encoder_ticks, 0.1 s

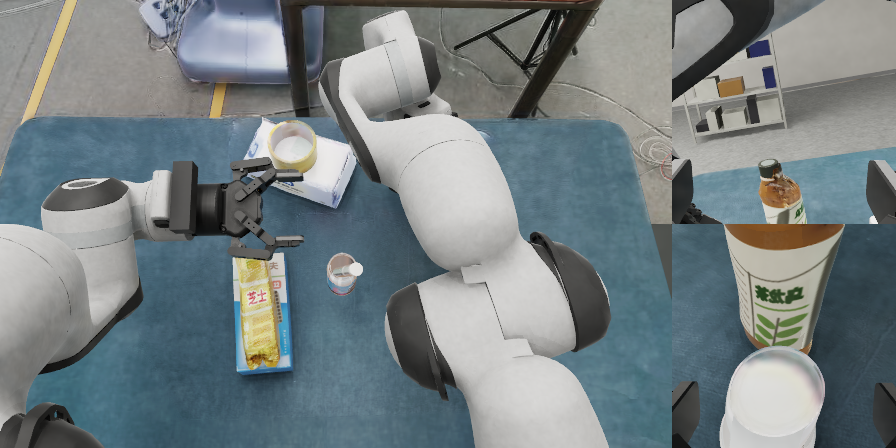R joints 18 62 -17 -52 0 73 110, 609 -211 102, -60 -30 -74, -47 88 3, 85. L joints -36 18 43 -130 -92 77 109, 495 29 300, -1 -100 0, -98 1 -17, 85. Camera 224 -14 883, 39 -1 -92, -4 -100 0
2250,2756,1860,1457,2046,2880,3304,85,1640,2248,2533,564,996,2925,3287,85

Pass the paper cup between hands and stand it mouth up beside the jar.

2239,2858,1848,1595,2021,2788,3291,85,1638,2244,2534,561,998,2927,3287,85
